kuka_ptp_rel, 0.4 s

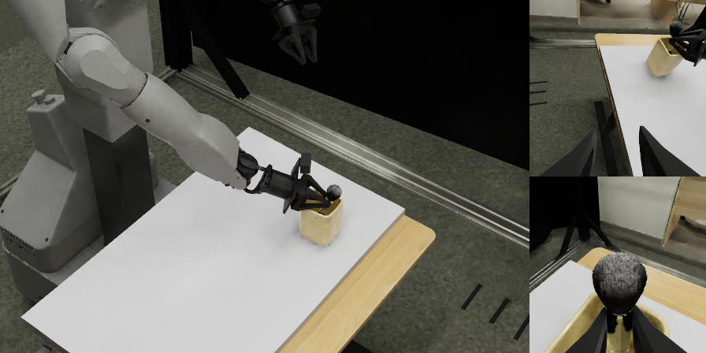R joints -24 -3 62 31 -36 25 -3, 609 68 121, 81 47 -35, 50 -86 0, 19. L joints -17 66 -43 -96 65 -22 -1, 357 357 240, 78 -36 -50, -28 -93 23, 36. Torso joints -100. Base. Camera 1333 -1146 1581, -42 57 -70, 80 59 0

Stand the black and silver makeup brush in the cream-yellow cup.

R: PTP_REL {A1 -0.41, A2 0.83, A3 0.00, A4 -1.49, A5 -0.12, A6 0.86, A7 0.23}
R: GRIP(54.5)
L: GRIP(36.4)
